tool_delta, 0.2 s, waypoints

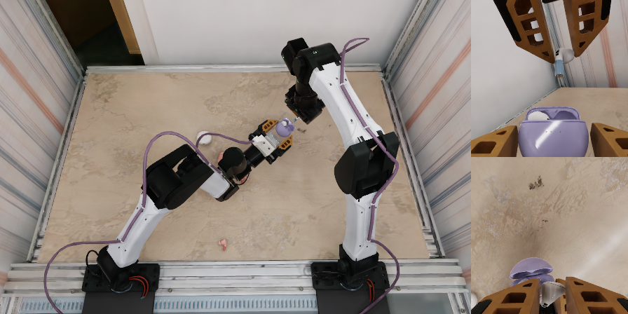R 179 761 562, 9 99 14, 65 5 -76, 16. L 129 818 550, 74 -21 63, 67 26 -70, 49. Camera 962, -1 87 49, 100 1 0

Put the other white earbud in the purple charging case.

R495498511499499500496 L500500500500500500457
